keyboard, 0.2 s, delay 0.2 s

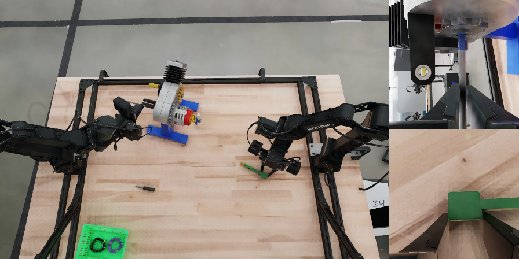R 238 1039 253, -29 78 -55, -86 3 51, 24. L -218 896 456, 59 25 77, -7 96 -25, 5. Camera 1053, -2 92 38, 100 3 0

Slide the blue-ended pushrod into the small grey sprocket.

R> x11 L> d4 r1 s1 x5
